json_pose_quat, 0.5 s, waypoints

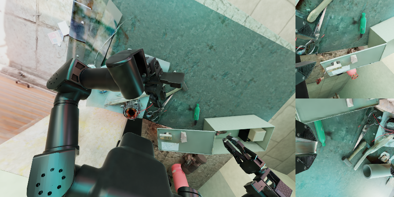R 218 -437 269, 18 57 -80, 92 18 33, 25. L 238 -19 225, -55 -65 -52, -73 7 68, 46. Camera 408 148 750, -33 -16 -93, 45 -90 0
{"right": {"position": [0.218, -0.437, 0.269], "rotation": [0.104, -0.566, -0.762, -0.297], "gripper": 0.025}, "left": {"position": [0.238, -0.019, 0.225], "rotation": [0.488, 0.682, -0.544, -0.013], "gripper": 0.046}}

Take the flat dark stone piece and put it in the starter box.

{"right": {"position": [0.196, -0.635, 0.223], "rotation": [-0.069, -0.524, -0.847, -0.061], "gripper": 0.000}, "left": {"position": [0.204, 0.109, 0.154], "rotation": [0.251, 0.780, -0.542, -0.187], "gripper": 0.042}}
